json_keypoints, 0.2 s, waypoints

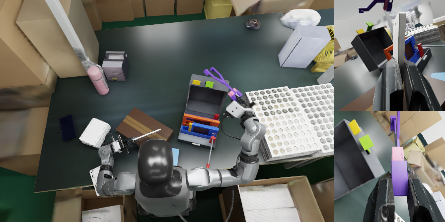R 314 -326 378, 95 18 -24, 30 -59 75, 14. L 231 130 166, 24 -94 25, -88 -32 -34, 6. Camera -131 -30 1120, 47 0 -88, -5 -100 -2
{"right": {"points": [199.3, -347.5, 406.9, 308.7, -316.3, 365.3, 318.8, -336.1, 390.8]}, "left": {"points": [201.2, 242.1, 136.5, 219.3, 125.5, 161.8, 241.8, 133.7, 170.5]}}

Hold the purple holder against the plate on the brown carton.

{"right": {"points": [204.6, -343.6, 413.9, 313.6, -305.1, 380.2, 320.4, -316.0, 395.6]}, "left": {"points": [201.5, 242.3, 136.6, 221.9, 126.5, 162.9, 239.6, 132.9, 169.7]}}
